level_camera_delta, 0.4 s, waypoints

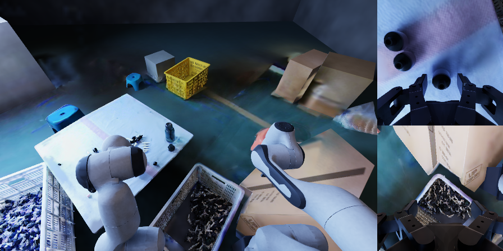R 371 803 422, 3 100 0, 7 0 -100, 85. L -383 1090 550, 0 100 0, 43 0 -90, 48. Camera 1114, -1 74 67, 100 1 0

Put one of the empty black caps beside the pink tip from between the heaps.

R500500500500500500501 L501500501500500500496
